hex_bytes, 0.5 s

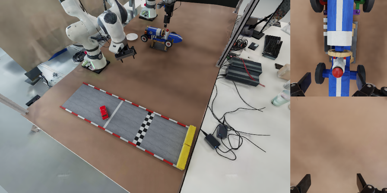R -140 664 780, 12 97 22, -95 17 -25, 88. L 186 632 1203, -3 100 -8, 38 9 92, 88. Camera 869, -1 83 56, 100 2 0

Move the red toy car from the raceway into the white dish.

A35A0B7C17AF8588380048F38668C19B47FA818006
